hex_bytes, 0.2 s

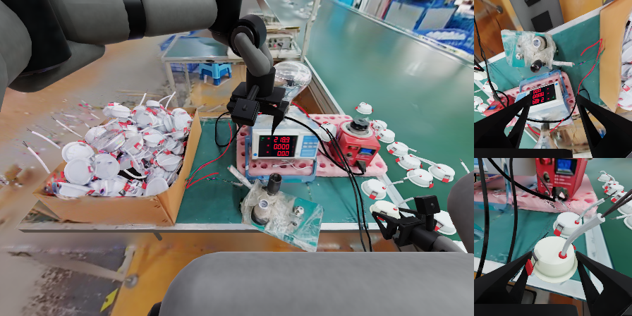R 449 533 286, -19 43 88, 98 2 20, 74. L 46 281 381, 0 100 -1, -93 1 36, 79. Base. Camera 556, 0 72 70, 100 0 0

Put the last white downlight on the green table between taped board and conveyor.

80281F7FF7F27FD7F765A8008008008008008001D1800800800
